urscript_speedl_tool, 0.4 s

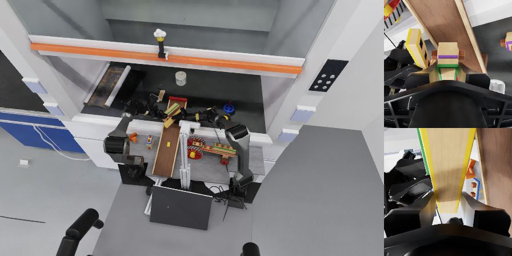R -95 982 756, -96 28 8, 27 96 -12, 31. L -162 972 785, 61 72 34, -70 28 66, 31. Camera 1108, 1 82 58, 100 -1 0

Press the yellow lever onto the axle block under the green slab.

speedl(in_tool([0.000, 0.000, 0.000, 0.00, 0.00, 0.00]), a=5) # right
rq_move(209) # right
speedl(in_tool([0.000, 0.000, 0.000, 0.00, 0.00, 0.00]), a=5) # left
rq_move(209) # left
